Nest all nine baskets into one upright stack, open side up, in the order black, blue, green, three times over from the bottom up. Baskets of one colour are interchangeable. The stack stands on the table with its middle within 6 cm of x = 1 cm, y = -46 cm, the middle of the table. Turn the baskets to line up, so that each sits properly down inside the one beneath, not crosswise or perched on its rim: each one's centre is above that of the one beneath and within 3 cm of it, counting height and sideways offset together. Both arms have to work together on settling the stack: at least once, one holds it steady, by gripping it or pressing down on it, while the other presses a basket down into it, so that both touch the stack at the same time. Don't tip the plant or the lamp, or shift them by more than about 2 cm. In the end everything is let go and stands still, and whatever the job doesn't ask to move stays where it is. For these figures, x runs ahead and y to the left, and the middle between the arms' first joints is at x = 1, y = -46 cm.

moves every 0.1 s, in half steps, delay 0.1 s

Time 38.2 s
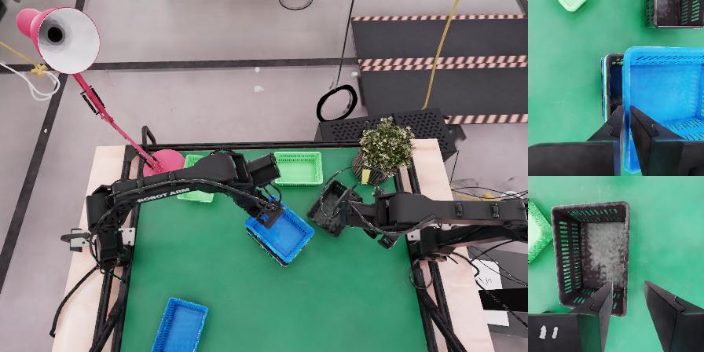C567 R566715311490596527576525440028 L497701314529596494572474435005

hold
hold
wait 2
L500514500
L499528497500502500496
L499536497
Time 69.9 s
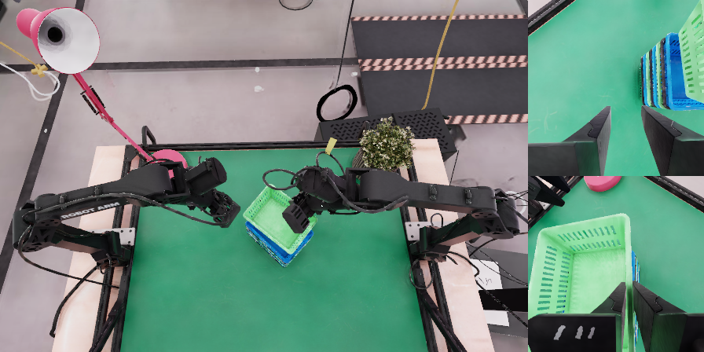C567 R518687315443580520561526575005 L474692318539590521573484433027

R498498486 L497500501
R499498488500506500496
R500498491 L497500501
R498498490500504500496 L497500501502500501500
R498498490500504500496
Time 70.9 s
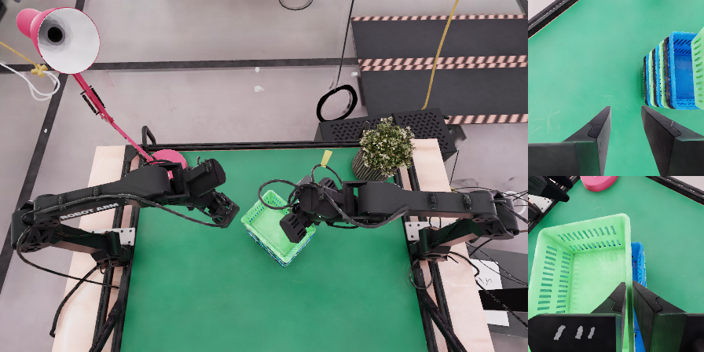C567 R517687310444580523566525571005 L473692319538590522573486433027

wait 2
R502514505 L505498498503500499505
R506528511 L510500498503500499505
R507540510 L519500493
R504540506 L521500492498502499500
R502538501 L522500490
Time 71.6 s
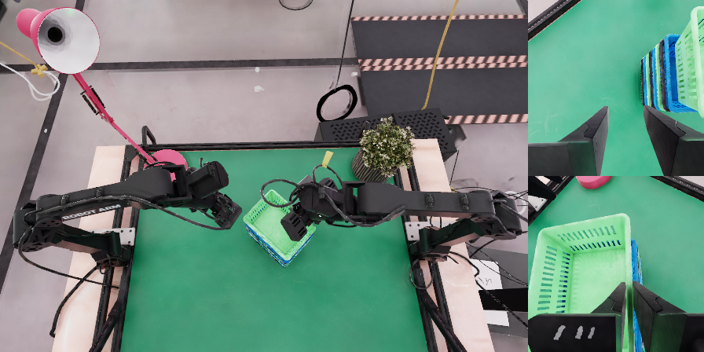C567 R518693312444580524566526570005 L476692318539589523573486433032

R499534502 L524500491
R500526500 L524500491
R498520499 L522498490
R498512499 L521500492
R498508499 L524500491
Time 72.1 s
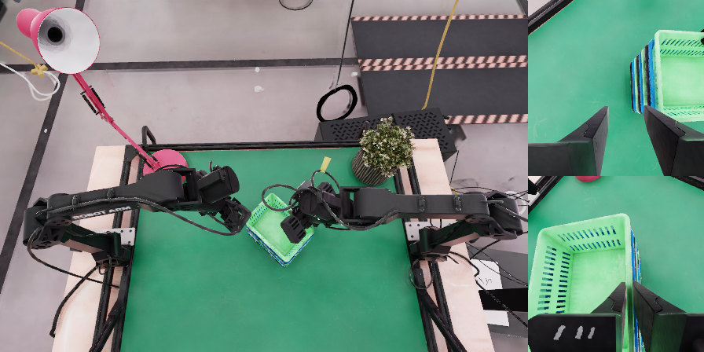C567 R518700312444579524566526570005 L481692316539589523572486432032

R500506500501500498515 L524500491
R500502500501500498515 L522500490
R500500500501500498516 L522500490
R500498500502500501506 L522500490
R502496501502500501508 L520500494
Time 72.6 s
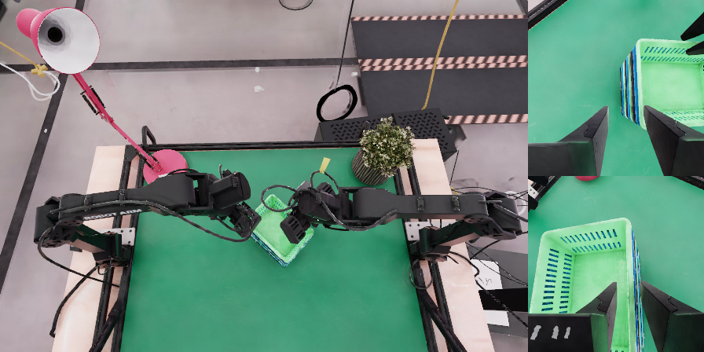C567 R518700312444580524566525571022 L487692313539589523572486432032

R504494502500500500506 L520500494
R509480500 L514500493
R513472499 L509500495
R512470499 L508500497
R507484499 L504500500
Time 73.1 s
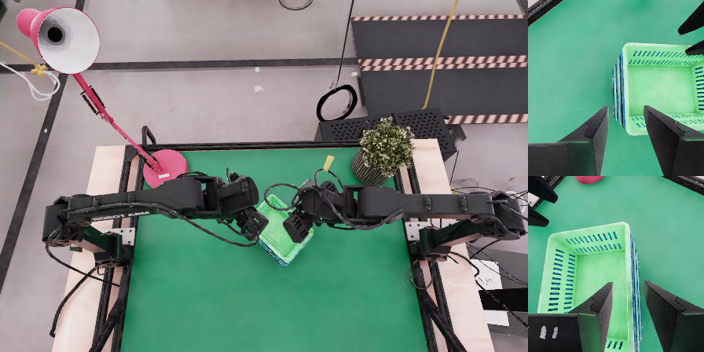C567 R520696312444579524566525571028 L491692312539589523572486432032

R506488501 L503502499
R507488499
R506486501
R504488500
R504488500 L503500499
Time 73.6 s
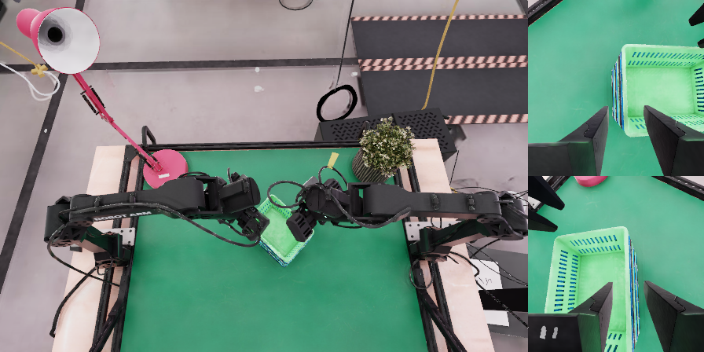C567 R521693312444579524566525571028 L491692312539589523572486432032

R504490500
R504490500
R504492500
R502494501
hold
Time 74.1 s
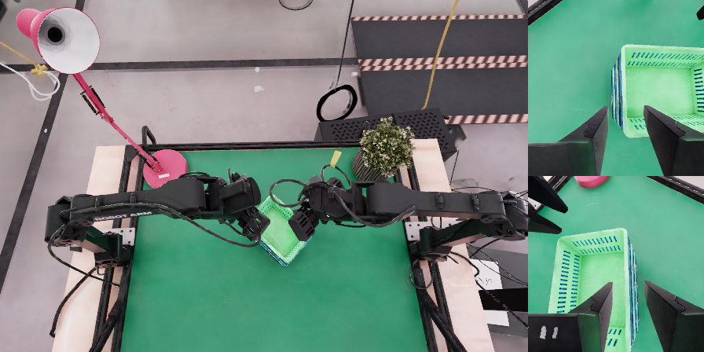C567 R522691312444579524566525571028 L491692312539589523572486432032

hold
hold
R501502492500500500472 L507512499
R505504485498500499472 L511524500500498500500
R506510483498500499484 L513534499
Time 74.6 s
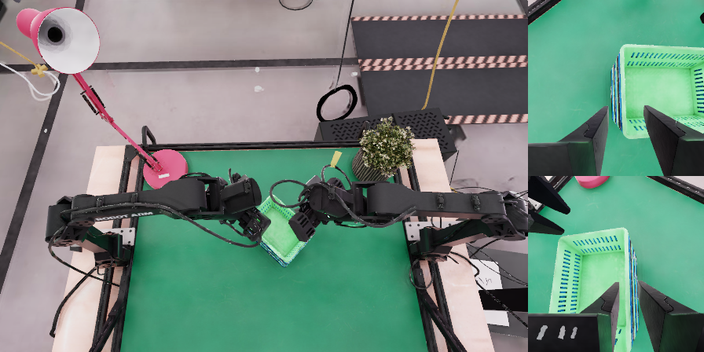C567 R522691311444579524566525571008 L492693311539589523572486432032

R504514486 L511534500
R504520491 L510532502
R502520495 L510532502498498499500
R499518497 L507526503
R498514499 L505520502
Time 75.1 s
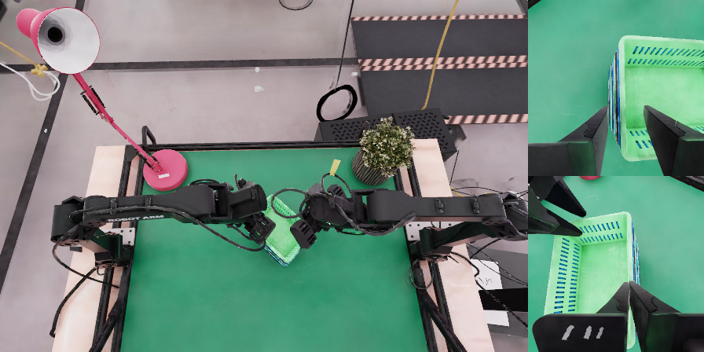C567 R523695308444580523566525571000 L495701311539589523573485433032

R500508500 L504514502
R503508499 L502510501
L500504500500500500468
L500502500502500501468
L500500500500500500480
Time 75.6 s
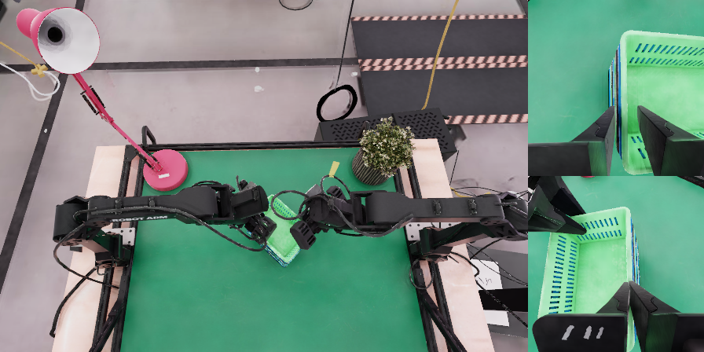C567 R523697308444580523566525571000 L495704312539589523573485433013

L500500500500500500494
L500500500500500500494
L501502498500500500494
R500506500
R500512500
R498514499 L499502502
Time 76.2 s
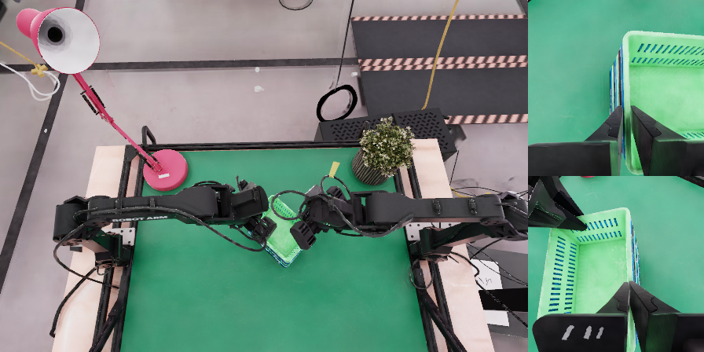C567 R523697308444580523566525571000 L495704312539589523573485433007

R497512501
R499510502
R500510500
R500512500 L498502499
R502514501 L500502500
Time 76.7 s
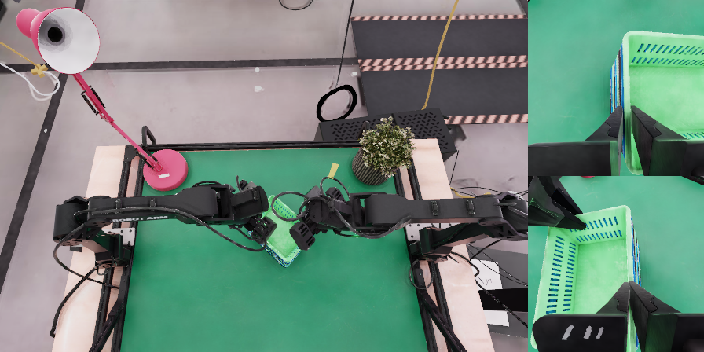C567 R523699308443579523566526571000 L495704312539589523573485433007

R502514501
R502512501
R503510499
R501510498
R501510498
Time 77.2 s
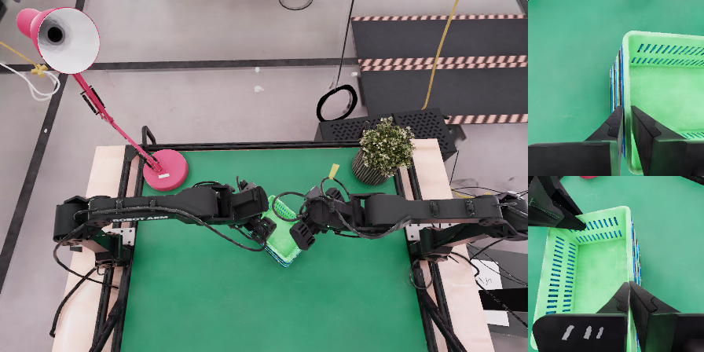C567 R523699308443578524565526571000 L495704312539589523573485434007

R502508501
R503508499
R501508498
R502508501
R502508501
R501508498
R503508499
R503506499 L500498500500502500517
R502502501 L499498502500500500517
R501496498 L500500500500500500523
R501488498 L498500499500500500512
R502478501498500499514 L494490499500500500510
R502472501498500499507 L492478499500500500505
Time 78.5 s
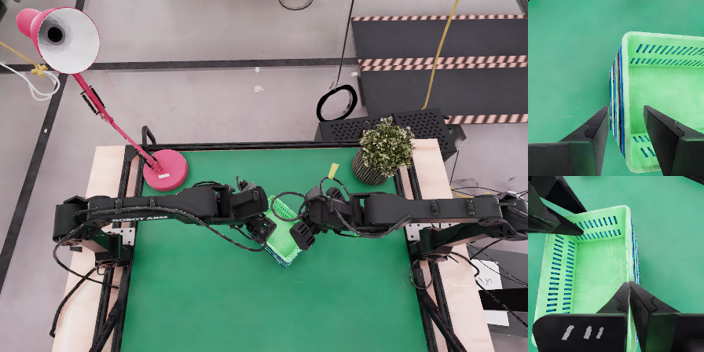C567 R523698308444580523566525571001 L495704312539589523573485433032

R507458499498500499517 L482454496500500500506
R512446497500500500511 L475434493
R523442497500500500525 L465424491
R530444496500500500517 L458426490
R536452494500500500514 L455438488
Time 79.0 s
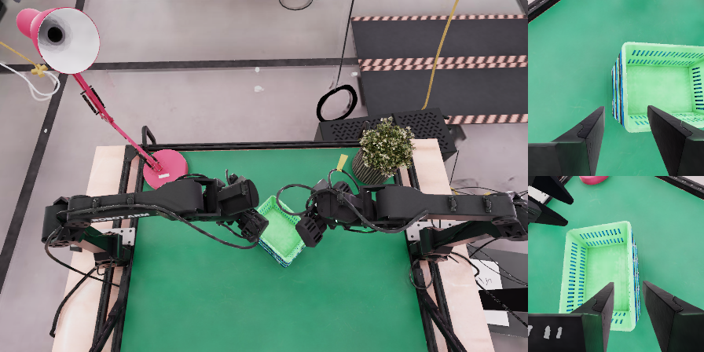C567 R527686308445580523566526571030 L489690310540589523573485433038

R537460495500500500505 L455450488
R523480497 L473474492
R507492499 L492490499
hold
hold
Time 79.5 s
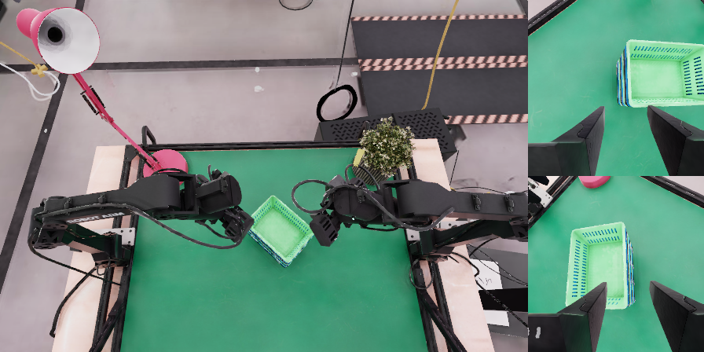C567 R532680307444580523566526571039 L483681309540589523573485433038

hold
hold
hold
hold
hold
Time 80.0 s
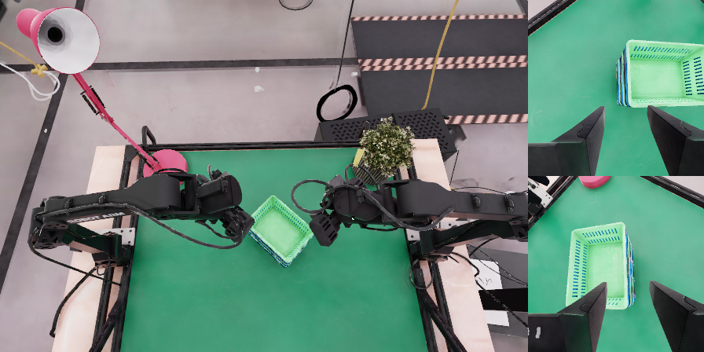C567 R532680307444580523566526571039 L483681309540589523573485433038

hold
hold
hold
hold
hold
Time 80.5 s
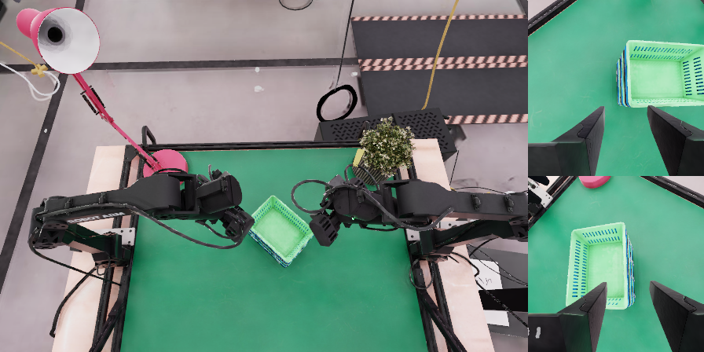C567 R532680307444580523566526571039 L483681309540589523573485433038

hold
hold
hold
hold
hold
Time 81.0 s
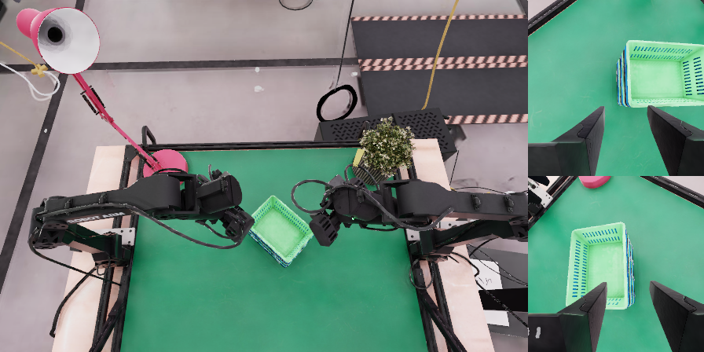C567 R532680307444580523566526571039 L483681309540589523573485433038

done
